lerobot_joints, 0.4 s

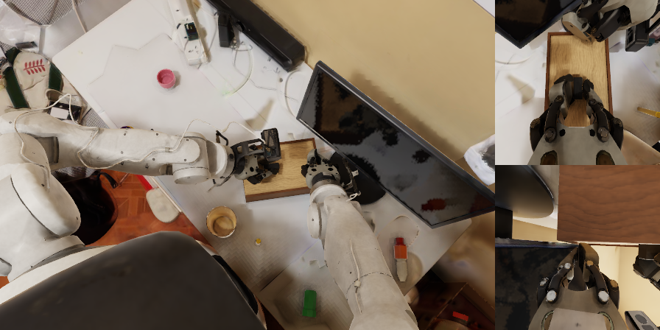R joints 6 -94 -52 -66 -153 -6 5, 517 121 87, 45 59 -67, -82 58 -4, 0. L joints 82 -43 -53 -112 51 11 -29, 411 170 89, 67 -38 -64, -49 -87 0, 17. Camera 200 -2 1041, 17 22 -96, 79 -61 0
{"right_j1.pos": 6.3, "right_j2.pos": -93.7, "right_j3.pos": -52.0, "right_j4.pos": -66.1, "right_j5.pos": -153.2, "right_j6.pos": -6.3, "right_j7.pos": 4.7, "right_grip.pos": 0, "left_j1.pos": 81.6, "left_j2.pos": -42.6, "left_j3.pos": -53.2, "left_j4.pos": -112.2, "left_j5.pos": 50.8, "left_j6.pos": 11.0, "left_j7.pos": -29.3, "left_grip.pos": 14}

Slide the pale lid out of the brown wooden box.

{"right_j1.pos": 6.3, "right_j2.pos": -93.7, "right_j3.pos": -52.1, "right_j4.pos": -66.1, "right_j5.pos": -153.2, "right_j6.pos": -6.3, "right_j7.pos": 4.8, "right_grip.pos": 0, "left_j1.pos": 83.4, "left_j2.pos": -41.1, "left_j3.pos": -53.9, "left_j4.pos": -113.4, "left_j5.pos": 50.4, "left_j6.pos": 11.3, "left_j7.pos": -28.4, "left_grip.pos": 8}
